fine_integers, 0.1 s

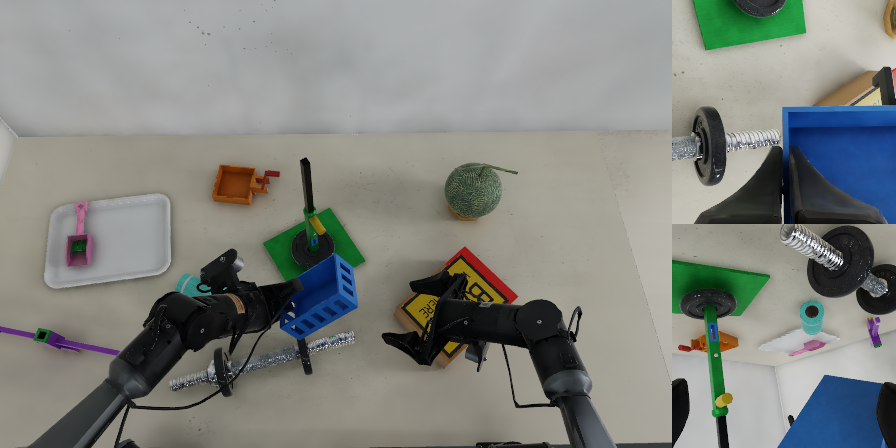R 229 -127 219, 29 75 -60, -84 49 21, 103. L 244 72 227, 32 -48 -82, 28 -78 56, 3. Camera -2 -7 1046, 43 -1 -90, -2 -100 0
22906,-12691,21871,-10527,20814,7901,10342,24379,7219,22715,25133,4909,3081,298

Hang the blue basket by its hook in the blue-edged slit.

23187,-12780,21764,-10617,20787,7900,10438,27222,6406,19736,26820,5838,3731,0
